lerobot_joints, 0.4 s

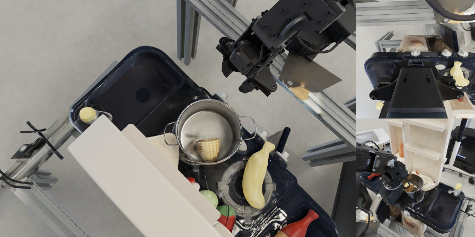R joints -8 -30 63 1 51 174, 145 -27 84, 11 -2 -99, 7 100 -1, 23. Camera 321 13 751, -11 -10 -99, -66 75 0
{"j1.pos": -8.4, "j2.pos": -29.7, "j3.pos": 62.7, "j4.pos": 1.0, "j5.pos": 50.6, "j6.pos": 173.9, "grip.pos": 44}

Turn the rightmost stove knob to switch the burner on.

{"j1.pos": -8.1, "j2.pos": -2.4, "j3.pos": 70.5, "j4.pos": 4.3, "j5.pos": 16.8, "j6.pos": 171.1, "grip.pos": 44}
